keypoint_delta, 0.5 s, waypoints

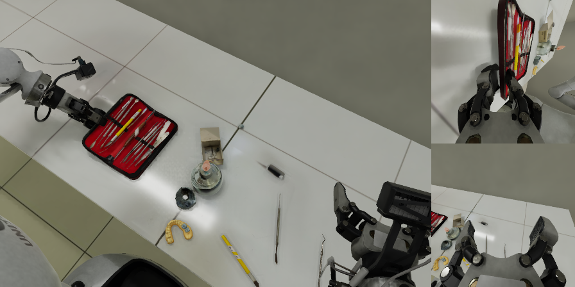R 253 454 153, 29 26 92, 95 -1 -30, 120. L -307 696 438, 73 67 -14, 59 -71 -39, 13. Camera 733, 0 88 47, 100 0 0

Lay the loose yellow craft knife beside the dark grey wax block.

L460500528497503502503497498
